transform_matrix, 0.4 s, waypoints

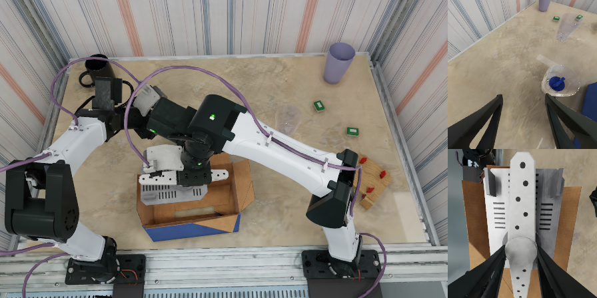R 156 80 251, 4 28 -96, 99 11 7, 42. L 385 168 155, 48 -60 -64, -78 -63 0, 60. Camera -169 -2 936, 50 0 -87, -2 -100 -1
right matrix: -0.123 0.992 0.039 0.156 0.954 0.107 0.281 0.080 0.275 0.072 -0.959 0.251; gripper: 0.042
left matrix: 0.406 -0.780 0.476 0.385 -0.501 -0.625 -0.598 0.168 0.764 0.004 -0.645 0.155; gripper: 0.060

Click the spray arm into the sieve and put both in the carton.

right matrix: -0.117 0.993 0.019 0.157 0.966 0.109 0.236 0.083 0.232 0.046 -0.972 0.232; gripper: 0.025
left matrix: 0.406 -0.780 0.476 0.385 -0.502 -0.625 -0.598 0.168 0.764 0.004 -0.645 0.155
